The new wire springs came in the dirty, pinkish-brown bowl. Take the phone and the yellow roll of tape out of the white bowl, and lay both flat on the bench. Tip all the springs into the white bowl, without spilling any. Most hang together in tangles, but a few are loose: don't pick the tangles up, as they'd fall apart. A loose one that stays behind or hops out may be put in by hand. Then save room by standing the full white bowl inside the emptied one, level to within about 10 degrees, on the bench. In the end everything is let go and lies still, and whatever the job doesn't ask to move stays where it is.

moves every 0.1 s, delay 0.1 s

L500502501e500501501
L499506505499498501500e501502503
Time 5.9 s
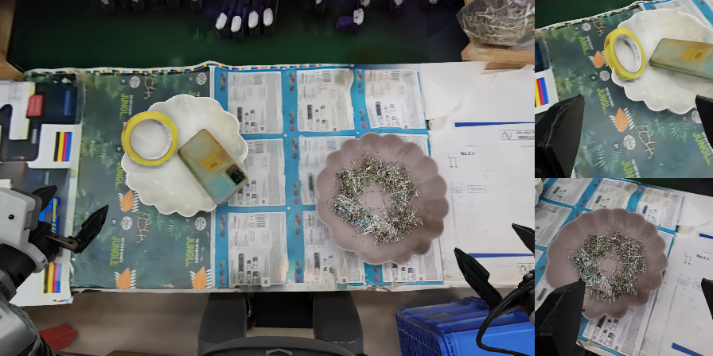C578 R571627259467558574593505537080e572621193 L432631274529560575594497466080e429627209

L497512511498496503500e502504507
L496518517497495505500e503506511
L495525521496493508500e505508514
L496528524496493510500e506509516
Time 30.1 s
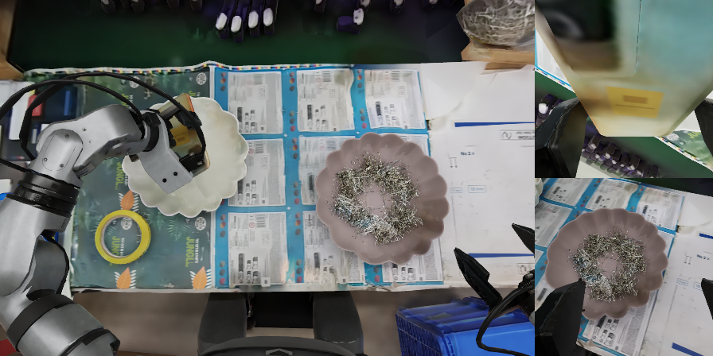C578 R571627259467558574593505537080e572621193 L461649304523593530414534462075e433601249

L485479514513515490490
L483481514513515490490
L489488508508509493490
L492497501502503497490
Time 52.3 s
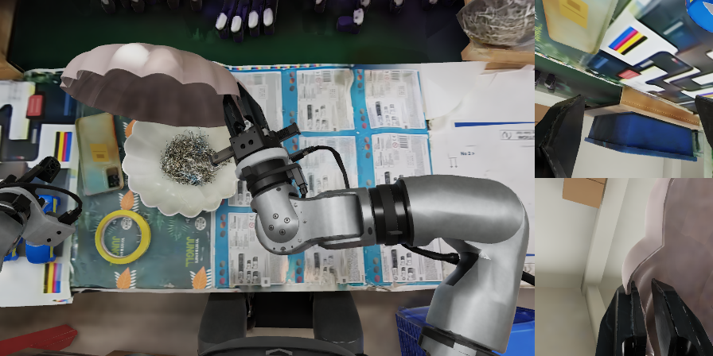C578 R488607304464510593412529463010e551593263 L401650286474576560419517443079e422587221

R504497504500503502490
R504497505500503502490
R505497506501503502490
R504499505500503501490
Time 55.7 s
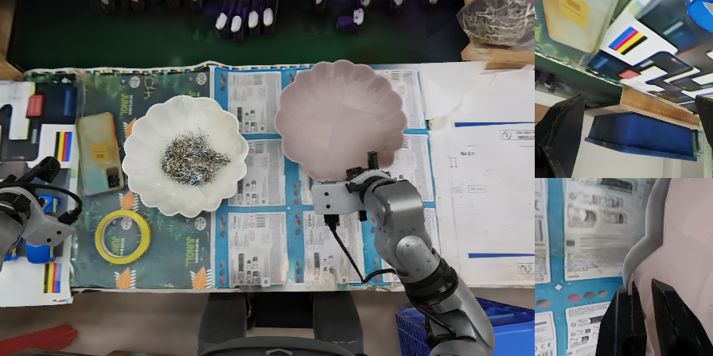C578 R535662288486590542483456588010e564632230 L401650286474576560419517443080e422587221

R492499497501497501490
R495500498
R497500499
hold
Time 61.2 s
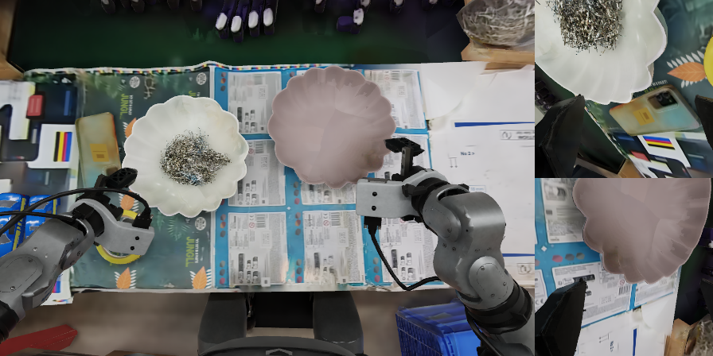C578 R544642287477582553495444583078e576621225 L440655278513585552453551428080e423586220

L531505480491496487500e500500499
L517503488495498493500e500500500
L508502494497499497500
L505502496
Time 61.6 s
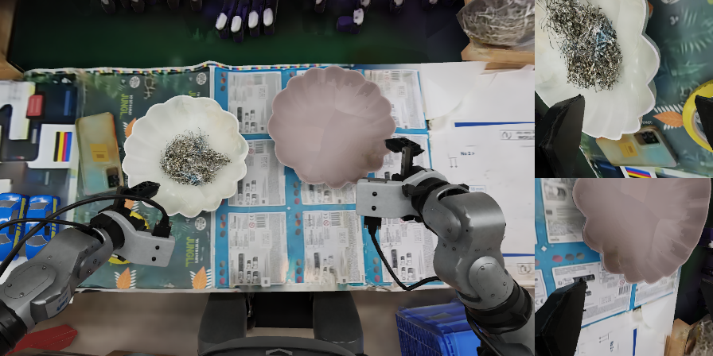C578 R544642287477582553495444583078e576621225 L449656273522587545463550422080e423585220

L504502497
L505501497
L505501497
L504501498
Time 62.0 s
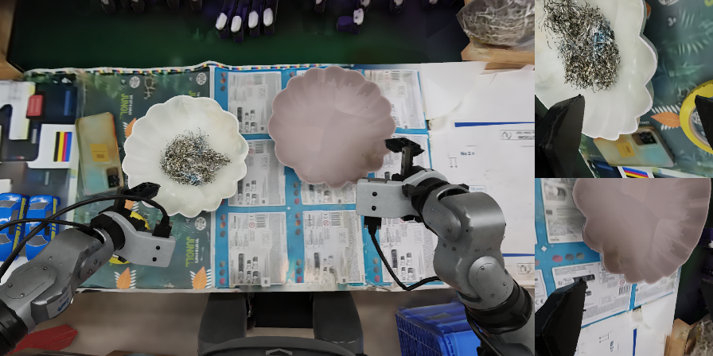C578 R544642287477582553495444583078e576621225 L449656273522587544464549421080e423585220

L502501499
hold
hold
hold
L501510504500500499467
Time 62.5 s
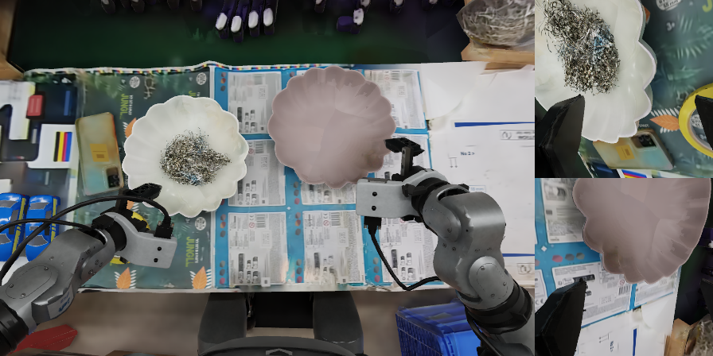C578 R544642287477582553495444583078e576621225 L450656272522587544464549421080e422586220

L502519509499500499467
L500523512500500500480
L496522513
L496516509
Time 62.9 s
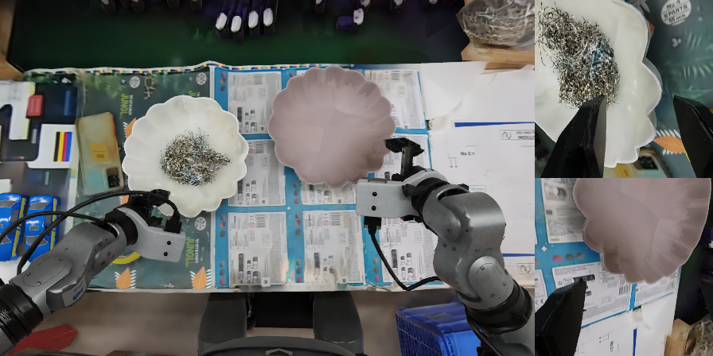C578 R544642287477582553495444583078e576621225 L453663275526587543466549420048e421592223

L496511507
L496505503500500502460
L497502502500500502460
L497500501501500502468
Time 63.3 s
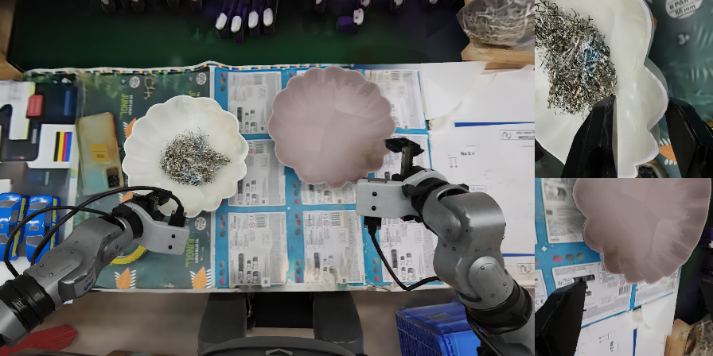C578 R544643287477582553495444583078e576621225 L452666276524587542466548419023e421597225

L499499502502501501487
L500498503502501500490
L500498503502501500490
L499498503502500500490
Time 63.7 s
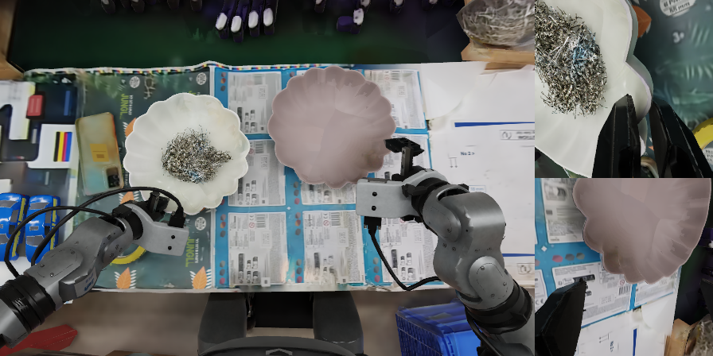C578 R544643287477582553495444583079e576621225 L452667276524588542466548419011e421597225

L501492504
L503487504501501500491
L510479507
L517474511501502499490
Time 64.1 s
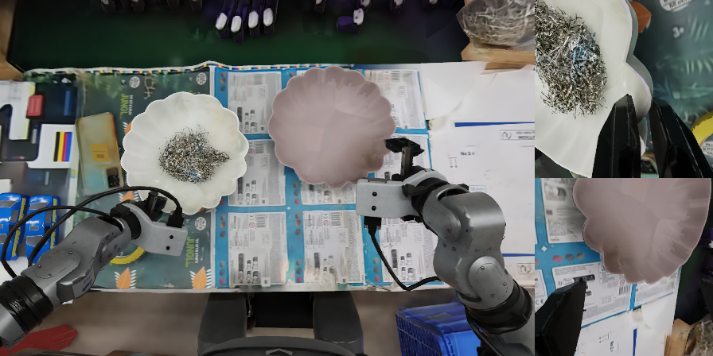C578 R544643287477582553495444583079e576621225 L452665276522588542464547419011e421596225

L524471513500502499490
L525470515
L528470516500502499490
L528470515499502499490
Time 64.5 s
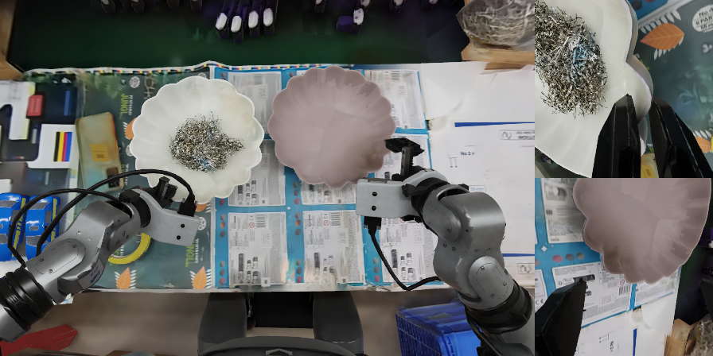C578 R544643287477582553495444583079e576621225 L459656280524588541462547420011e422596228

L528471516499502500491
L527471516499502500491
L526471517500502500491
L526471518501502501491
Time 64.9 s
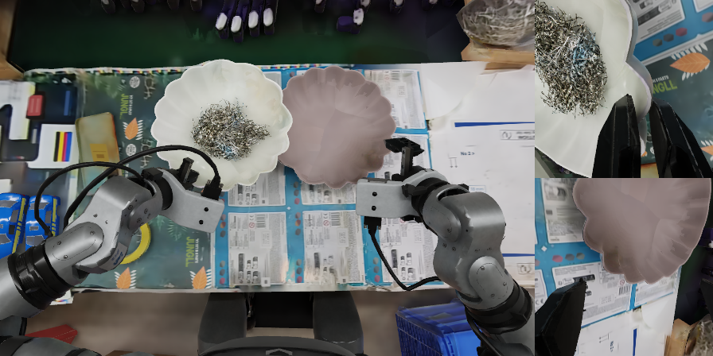C578 R544643287477582553495444583079e576621225 L470647284526590536459544420011e424600235

L515479514
L504489509
L496496504
L499495504
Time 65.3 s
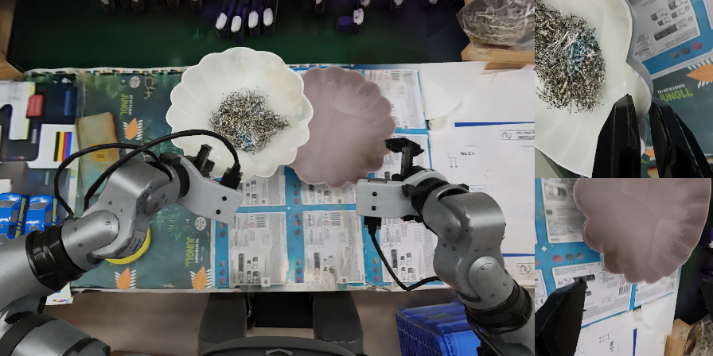C578 R544643287477582553495444583079e576621225 L476642286526590535457543421011e427601242

L500495504
L501495505
L501495504
L501496503
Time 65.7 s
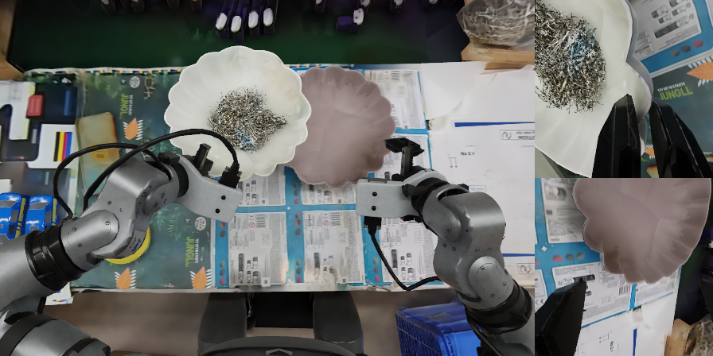C578 R544643287477582553495444583079e576621225 L476642287526590536457544421011e427601242

L501497502
L501498502
L500498501
hold
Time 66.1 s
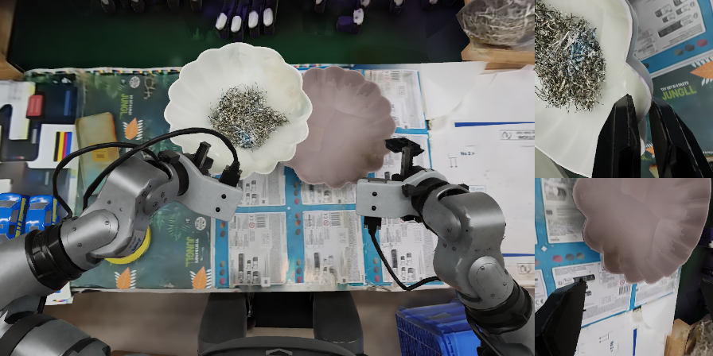C578 R544643287477582553495444583079e576621225 L476641287526589537457545421011e427601242

hold
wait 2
L506503502499503500490
L511506505499506499491
L519511509500512499490
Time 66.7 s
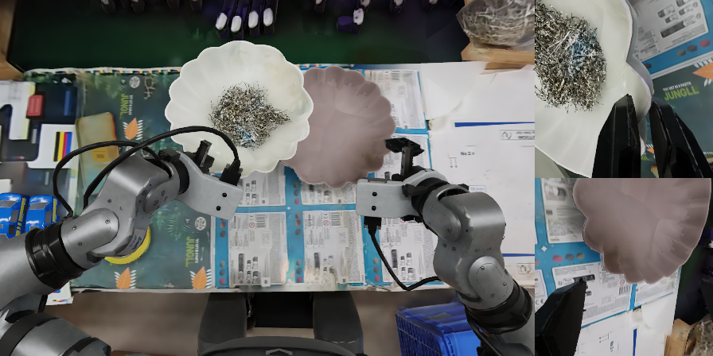C578 R544643287477582553495445583079e576621225 L477641288527589537457545422011e428601243

L524515511500515500491
L530516514500519500490
L531518516500520500490
L531520516500521500490
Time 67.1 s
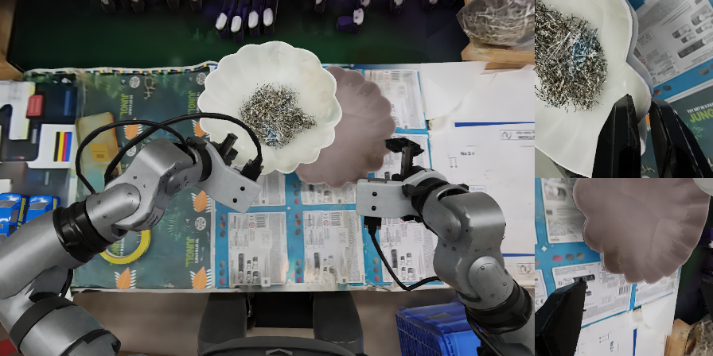C578 R544643287477582553495445583079e576621225 L486645292535589531444546431011e433605249

L530520516500521500490
L530520516500522499490
L530521516500522499490
L524521513500518499491
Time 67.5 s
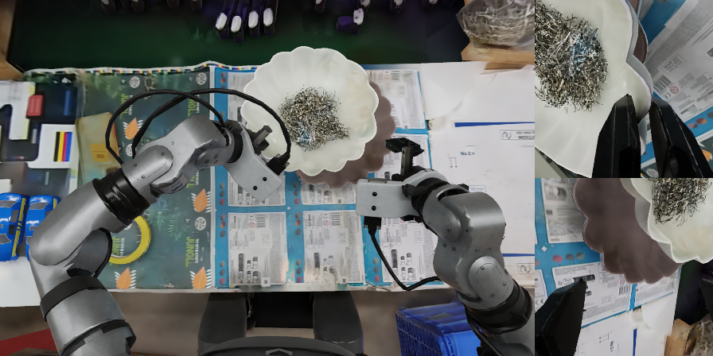C578 R544643287477582553495445583079e576621225 L498652298543588522429547448011e443608256

L518520509500515500490
L509515505499509500490
L506511502499505500490
L502506500499502500516
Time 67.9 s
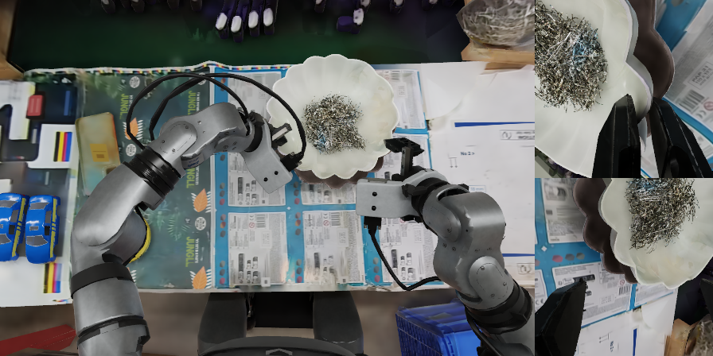C578 R544643287477582553495445583079e576621225 L505658302546588515422548460011e452610260

L502503498499501500516
L501502497499501501513
L501503495
L501503495
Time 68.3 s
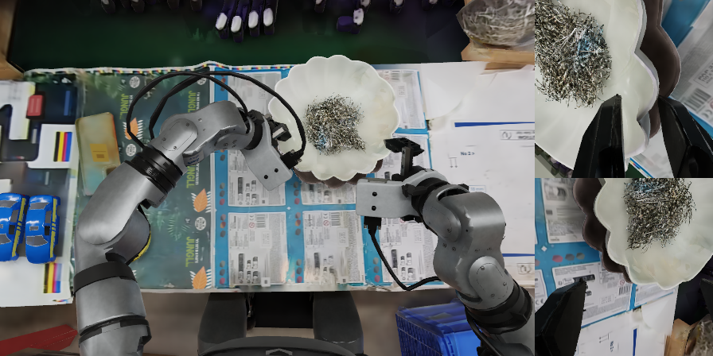C578 R544643287477582553495445583079e576621225 L505659303547587516422549461026e453610261

L501503494
L501503495
L498496495498501500518
L495491496498500500518
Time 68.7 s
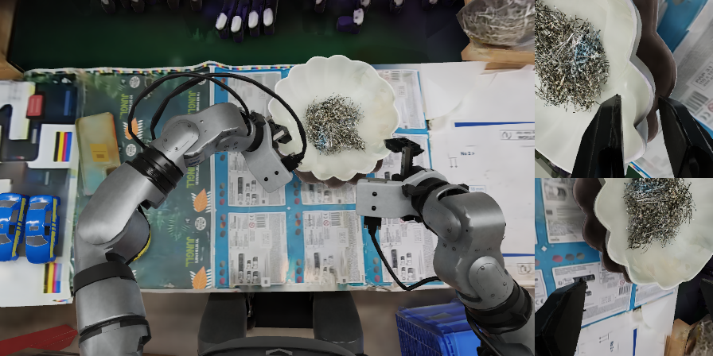C578 R544643287477582553495445583079e576621225 L505659302546588515421548462030e453610261

L492483495499500500510
L491477495
L493477496500500498537
L496481496500501498537
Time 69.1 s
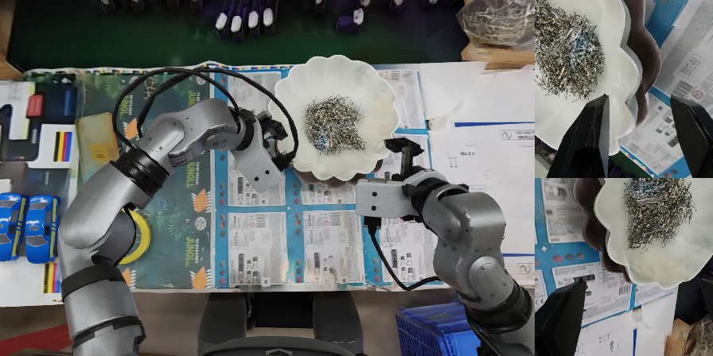C578 R544643287477582553495445583079e576621225 L501654300545588514420547461050e449607260

L496480496500501498523
L494476496501500498505
L493466496502499498500
L492458495502499498500
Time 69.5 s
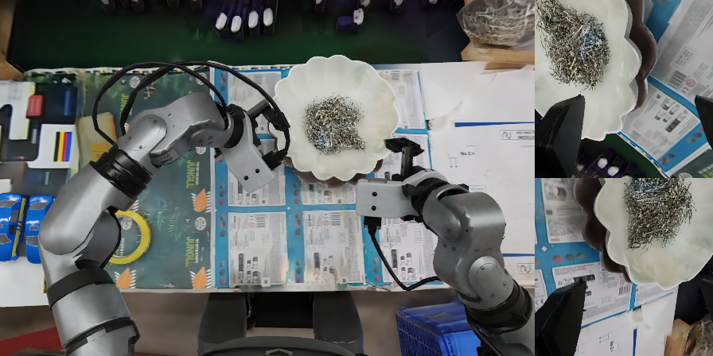C578 R544643287477582553495445583079e576621225 L498647299545588515421547462079e446604259

L496470496
L500486497
L502497499
L501497501
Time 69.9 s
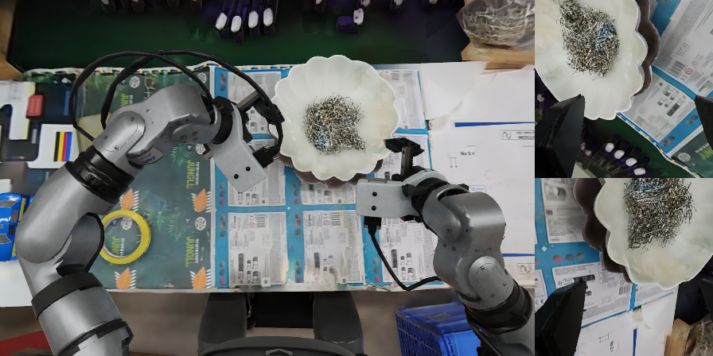C578 R544643287477582553495445583079e576621225 L496638299546587516421549462079e443601258

L500498501
hold
hold
hold
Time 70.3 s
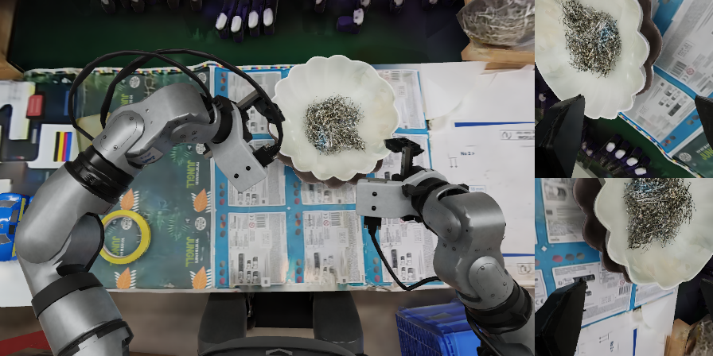C578 R544643287477582553495445583079e576621225 L497637299547587516422549462079e443601258

hold
hold
hold
hold
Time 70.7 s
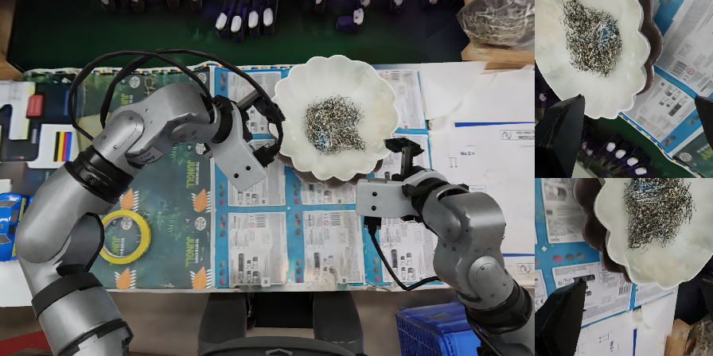C578 R544643287477582553495445583079e576621225 L497637299547587516422549462079e443601258

hold
hold
hold
hold
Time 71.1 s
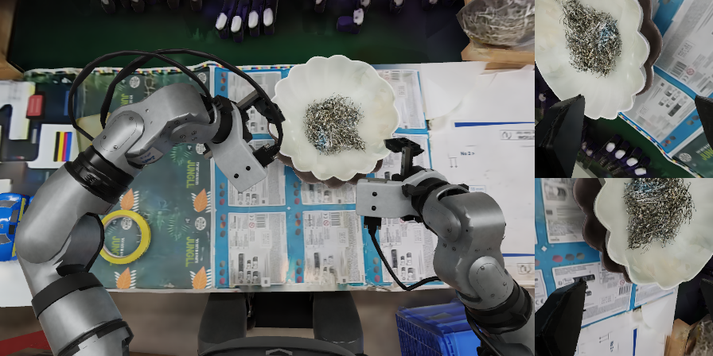C578 R544643287477582553495445583079e576621225 L497638299547587516422549462079e443601257

hold
hold
hold
hold
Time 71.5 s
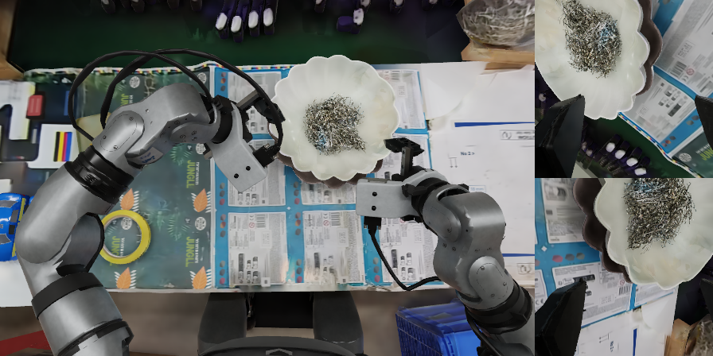C578 R544643287477582553495445583079e576621225 L497638299547587516422549462079e443601257

done
